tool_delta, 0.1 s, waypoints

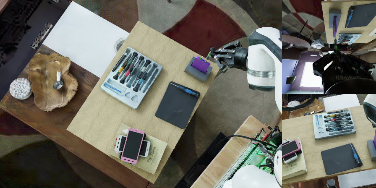R 278 1155 434, -60 70 40, -56 0 -83, 11. Camera 1643, 0 97 24, 100 0 0

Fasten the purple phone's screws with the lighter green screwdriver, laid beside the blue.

R496502491503500501490
